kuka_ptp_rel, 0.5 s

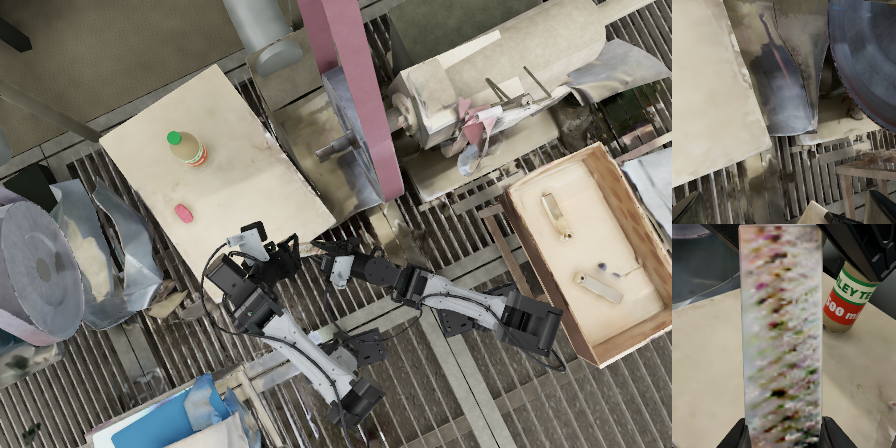R joints 52 82 36 31 -1 -19, 264 161 195, 58 77 -26, 81 -51 31, 27. L joints 29 79 75 -68 40 15, 300 220 243, 52 -45 -72, -3 -86 51, 59. Camera 222 127 1487, 6 -2 -100, -32 -95 0

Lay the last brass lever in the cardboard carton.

R: PTP_REL {A1 -0.63, A2 -14.90, A3 -19.65, A4 13.66, A5 12.77, A6 -40.96}
R: GRIP(0.0)
L: PTP_REL {A1 0.32, A2 0.18, A3 0.17, A4 -0.25, A5 0.32, A6 0.52}
L: GRIP(59.8)
